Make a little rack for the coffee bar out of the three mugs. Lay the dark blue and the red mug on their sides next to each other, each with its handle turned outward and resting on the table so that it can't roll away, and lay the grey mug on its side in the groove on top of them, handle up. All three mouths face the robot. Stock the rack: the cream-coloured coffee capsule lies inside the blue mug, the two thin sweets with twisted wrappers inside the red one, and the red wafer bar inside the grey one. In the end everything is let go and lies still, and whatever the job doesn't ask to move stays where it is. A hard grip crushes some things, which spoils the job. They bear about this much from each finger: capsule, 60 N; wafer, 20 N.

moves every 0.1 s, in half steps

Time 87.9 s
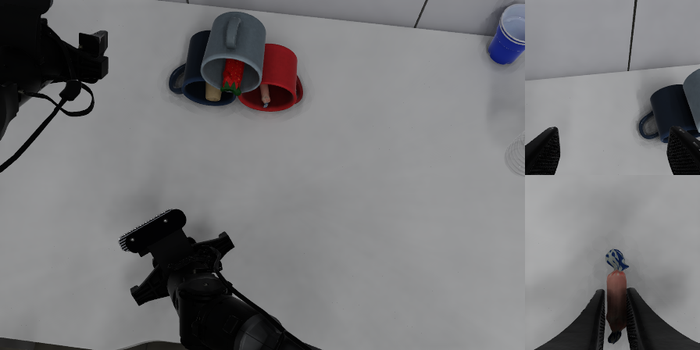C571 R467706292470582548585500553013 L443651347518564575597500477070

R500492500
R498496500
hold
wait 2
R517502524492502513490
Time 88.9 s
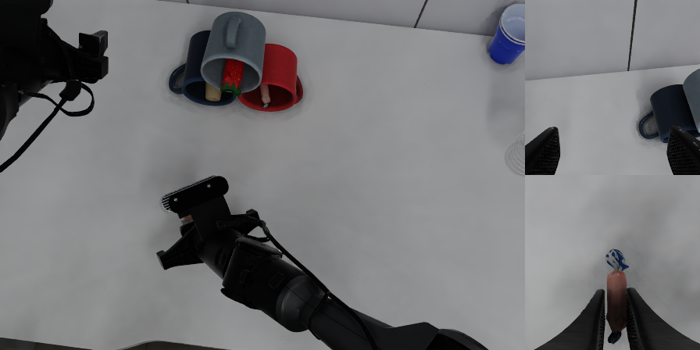C571 R475706303458578545587520546013 L443651347518564575597500477070

R535502550506512527490
R540500557512516529490
R533500548513516524490
R542502559523522519490
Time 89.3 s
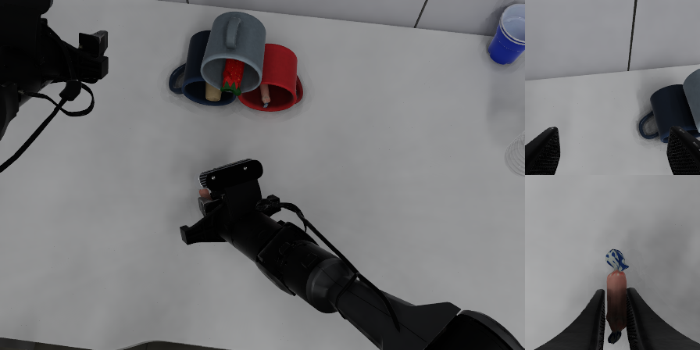C571 R480705311450569553586531540013 L443651347518564575597500477070

R547506564528526514490
R539510549523520507490
R545514551524526501490
R549512554530528498490
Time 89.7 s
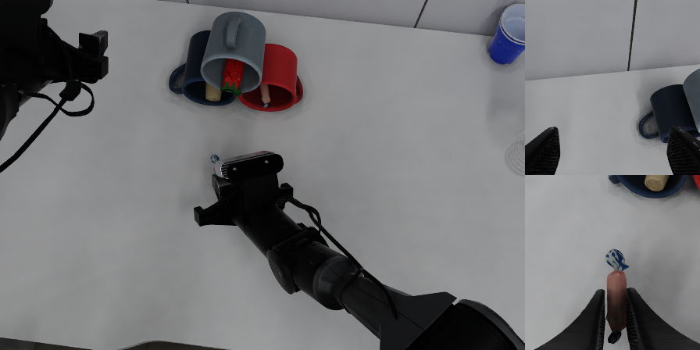C571 R485705320454558567589531534013 L443651347518564575597500477070

R554512559535534491490
R556514559535536487490
R554512557534536483490
R548506556534538481490
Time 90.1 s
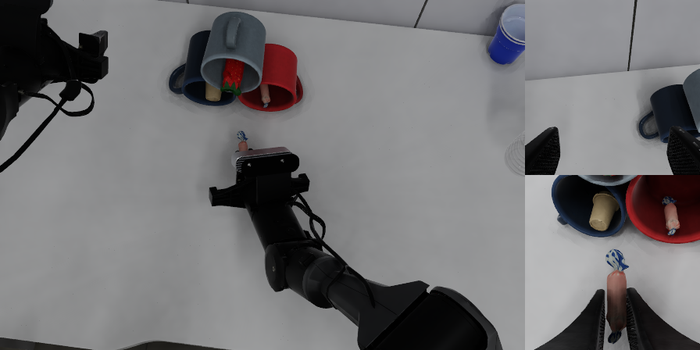C571 R494707330473547584596520520013 L443651347518564575597500477070

R543500553534538479490
R545500549531538478490
R544502547527540478490
R546504544525542479490
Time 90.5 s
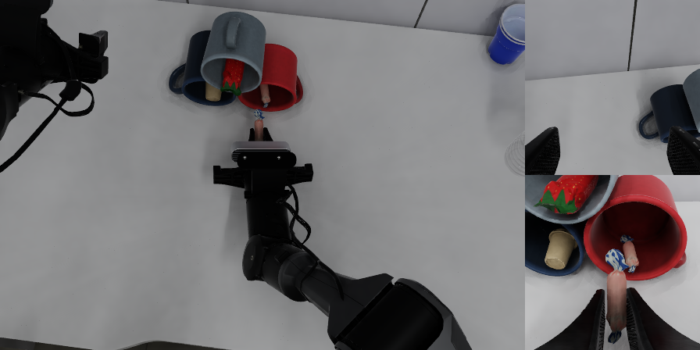C571 R499706339495533594600507503013 L443651347518564575597500477070

R536506544518532484490
R528508545513520488490
R519510554507510493490
R519510564503506494490
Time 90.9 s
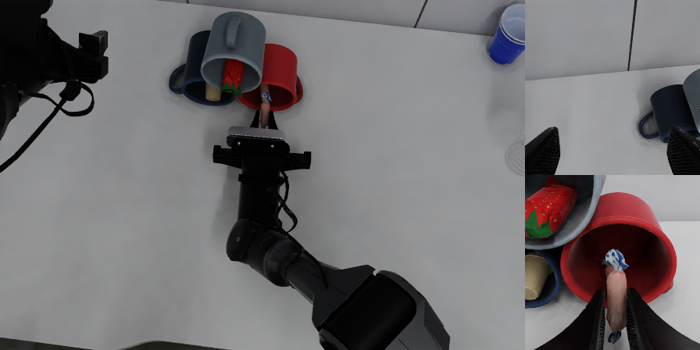C571 R501706347506526596600503493013 L443651347518564575597500477070

R521514570501504496490
R519518570
R515522554
R511524541
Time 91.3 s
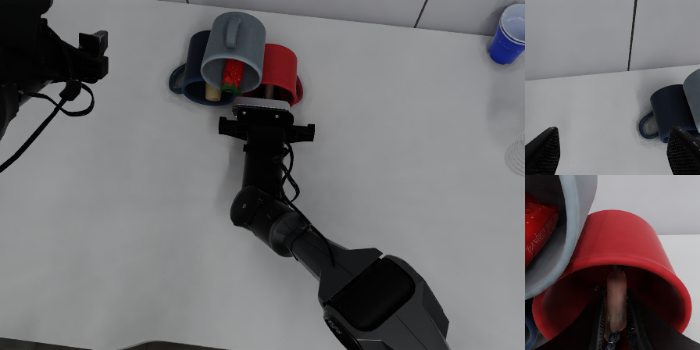C571 R503707358507526596600503492013 L443651347518564575597500477070

R509522521
R507518507
R506516501
R508514501
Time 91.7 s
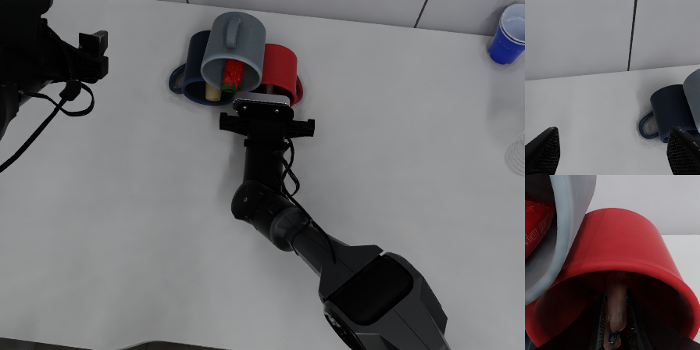C571 R503708359507526596600502493013 L443651347518564575597500477070

R508512501499502496514
R508512501499502496508
R506510501
R506506501
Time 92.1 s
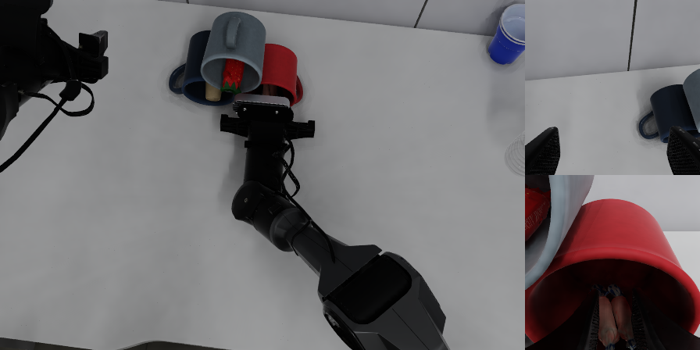C571 R503710359507527596600501493021 L443651347518564575597500477070

R504500501
R504498499
R502496500
R498494470
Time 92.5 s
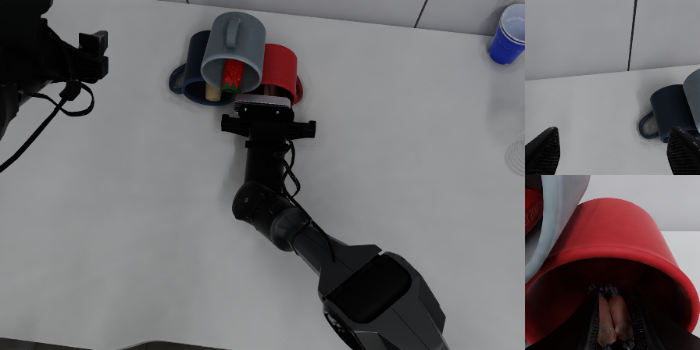C571 R504710359508526596600500492021 L443651347518564575597500477070

R494490442
R494482420
R482470412
R480468428
